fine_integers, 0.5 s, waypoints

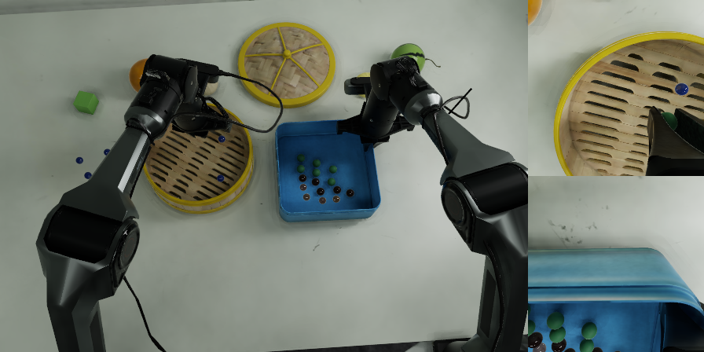R 423 -196 26, -8 0 -100, -2 -100 1, 3. L 446 141 89, 11 -4 -99, -33 -94 0, 15. Camera 56 34 855, 35 -1 -94, -7 -100 -1
42291,-19572,2551,31340,-272,-1295,278,44605,14062,8888,30702,-5204,1777,1509

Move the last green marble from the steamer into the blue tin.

42290,-19572,2562,31323,-258,-1288,0,40866,-5444,10012,30234,-1320,4203,888
